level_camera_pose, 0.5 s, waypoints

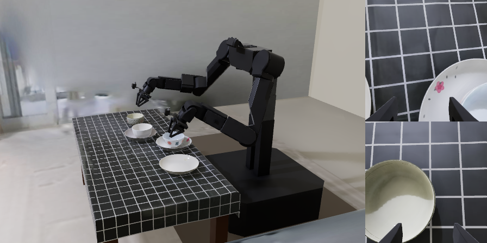R -286 688 2211, -54 81 -23, -34 4 94, 42. L -60 679 1687, -60 80 1, -21 -17 96, 42. Camera 808, 0 34 94, 100 0 0
R428672803446581477466504594042 L485670672440580501479483596042

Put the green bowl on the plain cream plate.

R421686800446581476465505594042 L485669671440580500479484596043
